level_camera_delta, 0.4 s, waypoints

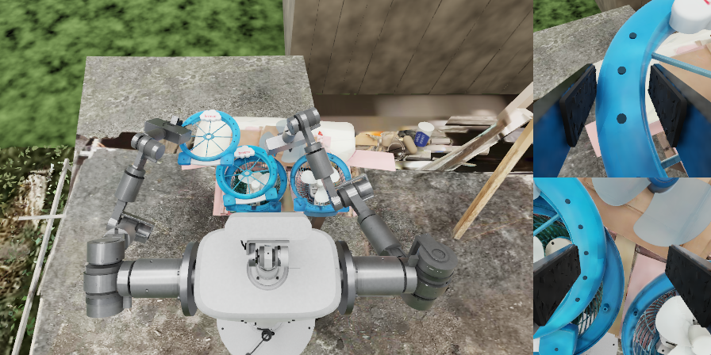R 77 1193 744, -6 96 27, 94 -3 34, 64. L -350 1154 855, 30 64 71, 92 0 -39, 37. Camera 1410, 1 89 46, 100 -1 0

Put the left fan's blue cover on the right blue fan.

R457540493498499500499 L500500500500500500463
